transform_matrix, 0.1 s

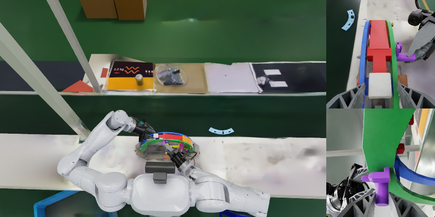R 296 -1 243, 71 70 9, 0 12 -99, 12. L 344 64 267, -1 -73 -69, -100 0 2, 35. Camera -124 -32 1317, 53 4 -85, 3 -100 -2
right matrix: 0.701 0.002 0.713 0.296 -0.708 0.121 0.696 -0.001 -0.085 -0.993 0.086 0.243; gripper: 0.012
left matrix: 0.015 -1.000 -0.013 0.344 -0.686 -0.001 -0.728 0.064 0.728 0.020 -0.685 0.267; gripper: 0.035

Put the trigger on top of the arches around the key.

right matrix: 0.700 -0.008 0.714 0.295 -0.704 0.152 0.693 -0.001 -0.114 -0.988 0.101 0.243; gripper: 0.000
left matrix: 0.011 -1.000 -0.012 0.345 -0.681 0.001 -0.732 0.066 0.732 0.016 -0.681 0.272
